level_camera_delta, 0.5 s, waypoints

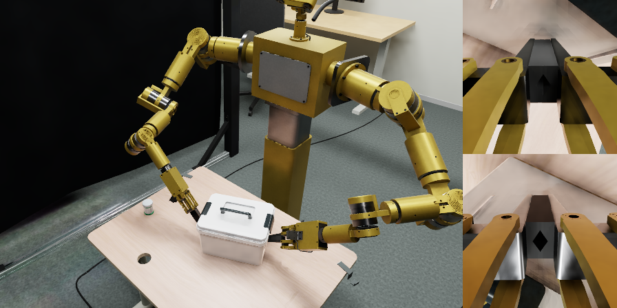R -107 931 920, 55 69 -47, 15 47 87, 0. L 142 930 843, -56 64 52, 8 -58 81, 0. Camera 1000, 0 56 83, 100 0 0

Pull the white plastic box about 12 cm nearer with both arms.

R508500508500500499500 L506501507500500500500
